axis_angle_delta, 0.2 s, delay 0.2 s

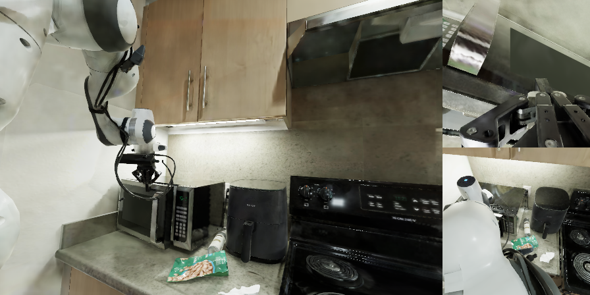R 599 291 262, 30 10 -95, -28 96 2, 0. Camera -25 -306 391, 92 38 8, 37 -93 4

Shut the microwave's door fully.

position: 2.4 -0.5 0.0; rotation: -0.32 0.08 -0.95 4.7; gripper: 0.0
